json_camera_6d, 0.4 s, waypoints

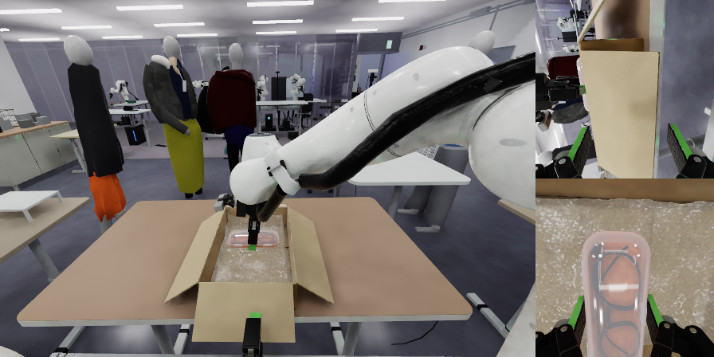R -47 199 684, -10 91 41, 1 -41 91, 63. L -25 329 449, 2 -8 100, 1 100 8, 84. Camera 552, -2 -91 -42
{"right": {"position": [-0.047, 0.199, 0.684], "rotation": [-0.995, -0.097, -0.030, 0.013, -0.414, 0.910], "gripper": 0.063}, "left": {"position": [-0.025, 0.329, 0.449], "rotation": [1.000, -0.008, -0.019, 0.009, 0.997, 0.082], "gripper": 0.084}}

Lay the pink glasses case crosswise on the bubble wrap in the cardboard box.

{"right": {"position": [-0.047, 0.247, 0.708], "rotation": [-0.994, -0.109, -0.025, 0.023, -0.414, 0.910], "gripper": 0.023}, "left": {"position": [-0.025, 0.329, 0.449], "rotation": [1.000, -0.008, -0.019, 0.009, 0.997, 0.082], "gripper": 0.084}}
